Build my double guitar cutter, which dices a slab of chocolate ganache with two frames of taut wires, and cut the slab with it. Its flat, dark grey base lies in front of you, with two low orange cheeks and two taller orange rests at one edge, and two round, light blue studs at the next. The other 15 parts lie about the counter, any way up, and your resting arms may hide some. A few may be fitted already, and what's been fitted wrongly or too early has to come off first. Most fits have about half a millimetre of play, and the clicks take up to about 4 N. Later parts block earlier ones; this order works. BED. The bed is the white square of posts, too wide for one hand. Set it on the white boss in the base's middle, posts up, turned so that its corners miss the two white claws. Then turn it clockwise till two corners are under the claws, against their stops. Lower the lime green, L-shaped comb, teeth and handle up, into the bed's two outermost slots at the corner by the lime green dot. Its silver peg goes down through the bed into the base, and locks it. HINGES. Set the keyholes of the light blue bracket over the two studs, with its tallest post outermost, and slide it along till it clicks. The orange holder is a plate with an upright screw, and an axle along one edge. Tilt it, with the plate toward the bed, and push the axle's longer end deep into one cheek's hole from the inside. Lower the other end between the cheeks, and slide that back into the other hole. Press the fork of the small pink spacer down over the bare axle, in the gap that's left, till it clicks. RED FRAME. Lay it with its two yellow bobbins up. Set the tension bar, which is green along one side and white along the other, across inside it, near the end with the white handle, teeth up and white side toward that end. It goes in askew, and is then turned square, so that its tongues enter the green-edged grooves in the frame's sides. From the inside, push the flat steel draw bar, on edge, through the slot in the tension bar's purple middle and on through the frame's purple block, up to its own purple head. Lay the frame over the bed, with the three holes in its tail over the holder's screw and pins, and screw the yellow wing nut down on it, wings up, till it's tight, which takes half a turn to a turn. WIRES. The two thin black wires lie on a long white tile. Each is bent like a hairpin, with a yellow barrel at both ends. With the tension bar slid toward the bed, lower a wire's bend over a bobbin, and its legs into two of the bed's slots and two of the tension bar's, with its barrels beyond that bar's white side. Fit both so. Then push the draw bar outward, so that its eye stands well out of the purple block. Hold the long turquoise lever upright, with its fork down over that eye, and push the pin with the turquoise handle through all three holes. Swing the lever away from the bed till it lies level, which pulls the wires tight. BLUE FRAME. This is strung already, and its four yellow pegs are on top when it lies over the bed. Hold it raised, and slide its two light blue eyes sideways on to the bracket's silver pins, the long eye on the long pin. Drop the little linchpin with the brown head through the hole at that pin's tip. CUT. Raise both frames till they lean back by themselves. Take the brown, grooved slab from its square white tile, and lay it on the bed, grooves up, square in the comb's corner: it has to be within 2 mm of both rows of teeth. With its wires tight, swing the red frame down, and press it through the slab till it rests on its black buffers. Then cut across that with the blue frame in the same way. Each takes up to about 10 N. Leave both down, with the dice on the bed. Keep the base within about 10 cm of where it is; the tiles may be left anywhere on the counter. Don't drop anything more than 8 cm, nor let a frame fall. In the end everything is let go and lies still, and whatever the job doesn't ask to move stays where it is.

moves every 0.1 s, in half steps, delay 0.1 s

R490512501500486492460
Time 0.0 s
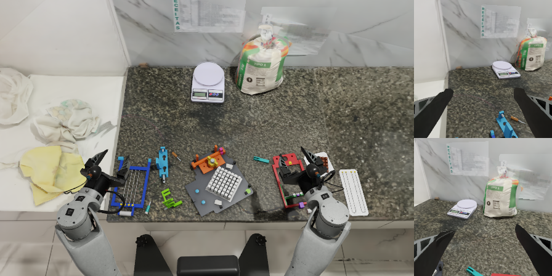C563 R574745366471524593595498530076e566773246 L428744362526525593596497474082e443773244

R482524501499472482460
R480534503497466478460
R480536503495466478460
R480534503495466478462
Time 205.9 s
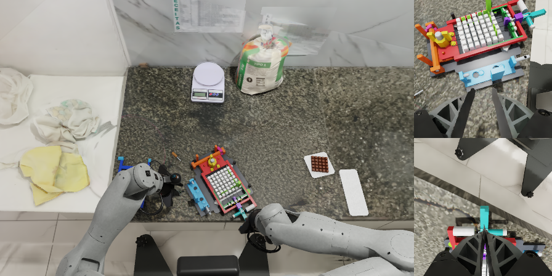C563 R544795319484594529414501449002e619697272 L479782345546587518522509403027e410753270

L454498533499506514500e466446534
L440500536497508518500
L431496544495508520500
L456496531497504512500
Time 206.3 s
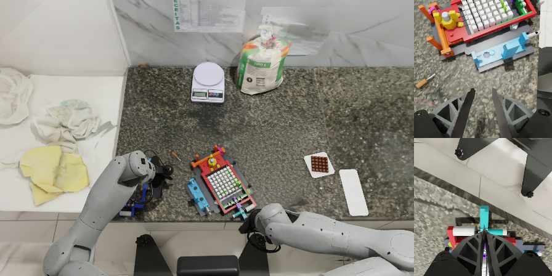C563 R544795319484594529414501449002e619697272 L469783351537592513515508401027e404743277

L454496531499504512500e481452525
L444500531497508516500e480442531
L427496544497508522500
L454494531499506514500
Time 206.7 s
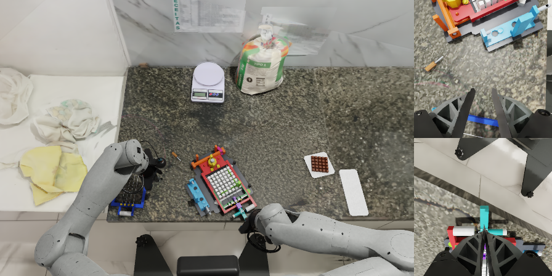C563 R544795319484594529414501449002e619697272 L458783357528596509509507401027e402735283

L456502531499504512500
L444514533495508516500e502462528
L436516538495508518500
L460506530499504512500
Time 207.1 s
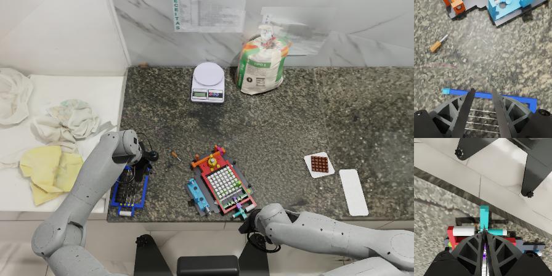C563 R544795319484594529414501449002e619697272 L447785363518598505503505400027e403728288

L466518526499504510500
L458534529497508512500e511478523
L454540529495506514500e514474527
L465524524499504512500
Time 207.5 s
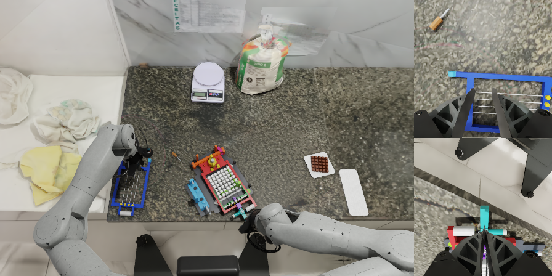C563 R544795319484594529414501449002e619697272 L438791368510599502499502400027e405725292

L475520520500504508500
L477522517498504508500
L479522515498504508500e513482519
L487518515498504506500e509476517
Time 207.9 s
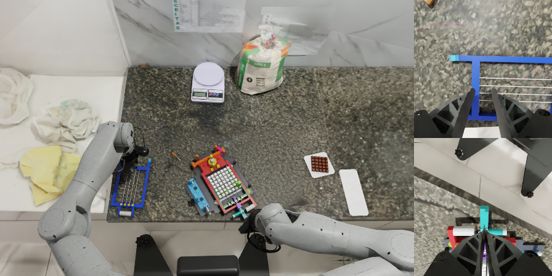C563 R544795319484594529414501449002e619697272 L434796371505600501496501400027e407723296

L483512513498504506500
L487508513
L492508508
L492508506500502504500
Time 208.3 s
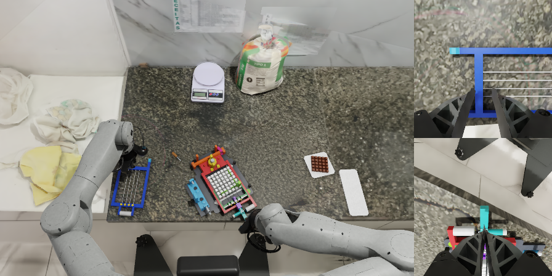C563 R544795319484594529414501449002e619697272 L430798373502600500495500400027e409720298

L494508506e505482510
L496508508e507480512
L489504511500502504500
L494502506
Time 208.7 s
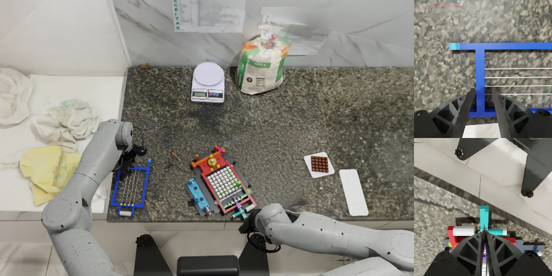C563 R544795319484594529414501449002e619697272 L429799374501600499494500400027e409719299

hold
hold
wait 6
L502528500
L504558500
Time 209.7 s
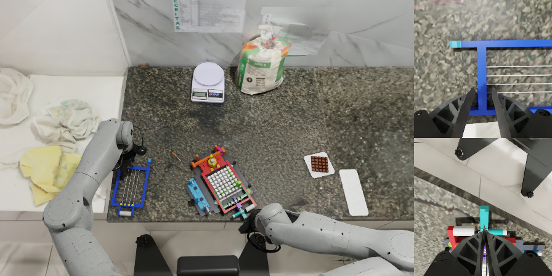C563 R544795319484594529414501449002e619697272 L429801375500600501493501400027e411719300

L504562494
L502548494
L500524496500498502478
L500510496500498502478
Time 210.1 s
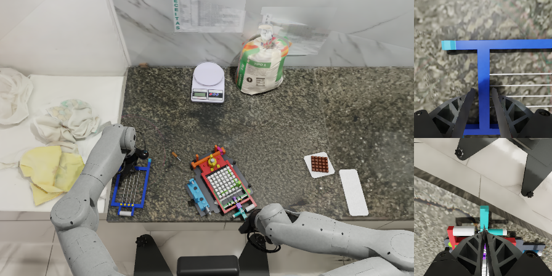C563 R544795319484594529414501449002e619697272 L429810375500600500494500400017e413722301

L500502498500500500489
L498502498498500500492
L498502498500500500492
L498502498500500500492
